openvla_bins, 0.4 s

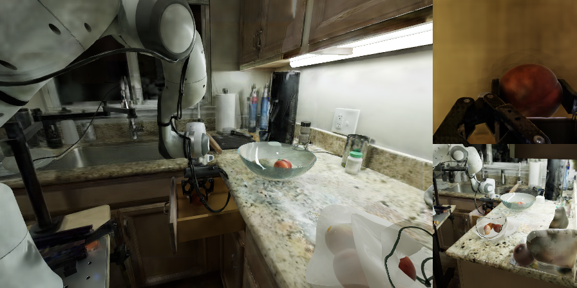R -79 252 776, 3 98 17, -98 6 -21, 69. Camera 350, -1 -95 -31

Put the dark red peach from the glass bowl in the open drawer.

127 129 126 125 127 129 203
